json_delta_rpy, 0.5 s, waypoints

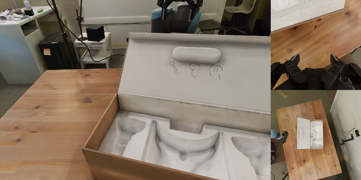R 397 -9 267, 19 -9 -98, -57 -82 -4, 85. Camera 995 -155 411, -81 -1 -59, 2 100 -5

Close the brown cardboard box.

{"arm": {"position": {"x": 76.2, "y": 28.8, "z": -55.8}, "rotation": {"roll": -14.4, "pitch": -17.5, "yaw": 16.9}}}
